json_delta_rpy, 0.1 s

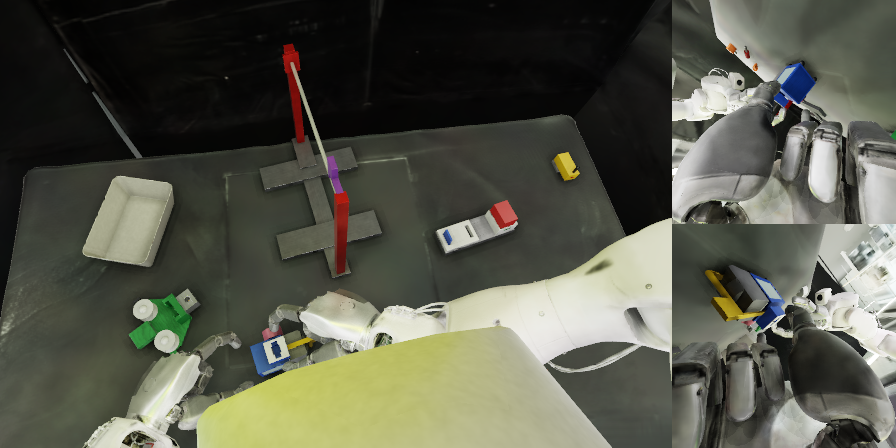R 299 91 82, -14 70 -70, -98 -20 0, 52, tips -55 -65 201, -52 -127 200, -27 -77 97, -7 -79 92, 11 -86 82. L 282 173 61, 15 -69 -71, 98 21 0, 55, tips -55 61 198, -54 127 198, -27 78 98, -5 80 94, 13 86 84. Camera 171 32 800, 41 -7 -91, -17 -99 0

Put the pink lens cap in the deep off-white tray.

{"right": {"position": {"x": -0.3, "y": 0.9, "z": -2.0}, "grip": 0.56}, "left": {"grip": 0.59}}
